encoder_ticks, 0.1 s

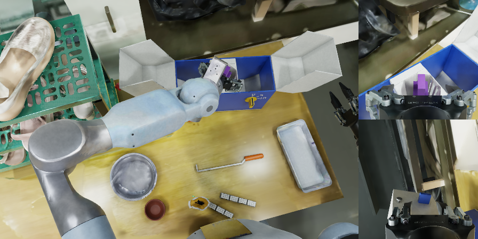R joints -108 53 63 102 148 -24 -6, 396 -514 231, 99 7 -14, -15 21 -96, 50. L joints -28 -76 75 -90 -112 24 -34, 551 -187 222, 46 -48 -74, -72 -69 0, 103. Camera 170 71 1178, 26 -7 -96, -26 -97 0
817,2655,2768,3203,3732,1775,1984,50,1732,1180,2905,1025,778,2326,1665,103

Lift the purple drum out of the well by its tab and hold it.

817,2655,2768,3203,3732,1775,1984,50,1732,1180,2905,1025,778,2326,1665,99
